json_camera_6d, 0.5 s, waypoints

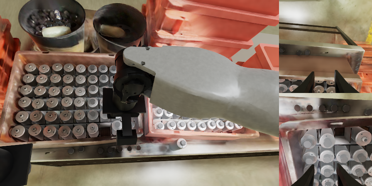R -54 60 466, -20 48 86, -98 -1 -22, 33. L -252 162 337, -18 47 86, -97 4 -22, 29. Camera 602, 20 -43 -88
{"right": {"position": [-0.054, 0.060, 0.466], "rotation": [0.094, 0.877, -0.471, -0.976, -0.013, -0.217], "gripper": 0.033}, "left": {"position": [-0.252, 0.162, 0.337], "rotation": [0.140, 0.880, -0.453, -0.974, 0.040, -0.224], "gripper": 0.029}}

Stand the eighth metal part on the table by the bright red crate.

{"right": {"position": [-0.065, 0.084, 0.494], "rotation": [0.098, 0.871, -0.482, -0.977, -0.007, -0.211], "gripper": 0.034}, "left": {"position": [-0.252, 0.162, 0.337], "rotation": [0.140, 0.880, -0.453, -0.974, 0.040, -0.223], "gripper": 0.029}}
